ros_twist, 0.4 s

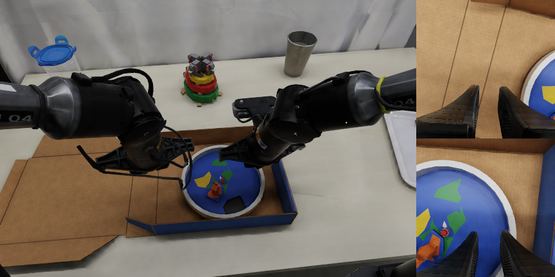R 256 -76 87, 32 9 -94, 10 -99 -6, 20. L 242 133 115, 28 10 -96, 21 -98 -4, 18. Camera -49 37 548, 63 -4 -78, -9 -100 -2

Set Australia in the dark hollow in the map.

right_twist: {linear: {x: -0.029, y: 0.073, z: 0.001}, angular: {x: 0.08, y: 0.27, z: -0.60}}
right_gripper: {position: 0.025}
left_twist: {linear: {x: 0.045, y: 0.082, z: 0.030}, angular: {x: -0.05, y: 0.00, z: -0.20}}
left_gripper: {position: 0.017}
